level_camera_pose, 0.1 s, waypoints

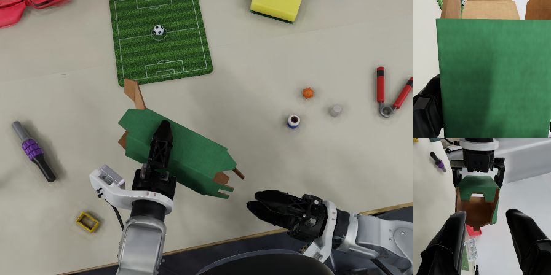R 76 552 105, -95 -13 28, 18 -97 15, 38. L -72 547 198, 9 21 97, 20 -96 19, 64. Camera 672, 0 94 35, 100 0 0
R519638276405487528518403515038 L482637299509521597520404519064

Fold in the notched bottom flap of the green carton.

R519638276405486529519403515038 L483635299511518598520403516023
